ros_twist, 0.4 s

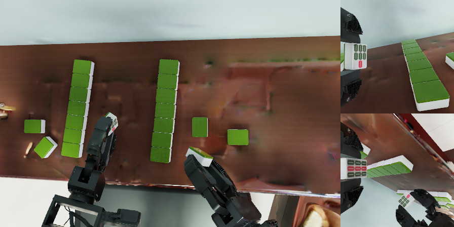R 230 -156 78, 68 57 -45, 16 49 86, 34. L 299 45 71, 87 -14 -48, -44 21 -87, 45. Camera 302 -212 715, 4 18 -98, 1 -98 -18

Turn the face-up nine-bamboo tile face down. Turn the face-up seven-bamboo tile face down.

right_twist: {linear: {x: -0.001, y: -0.001, z: -0.001}, angular: {x: -1.24, y: -1.04, z: 0.82}}
right_gripper: {position: 0.023}
left_twist: {linear: {x: -0.001, y: 0.000, z: -0.001}, angular: {x: 1.71, y: -0.29, z: -0.90}}
left_gripper: {position: 0.034}
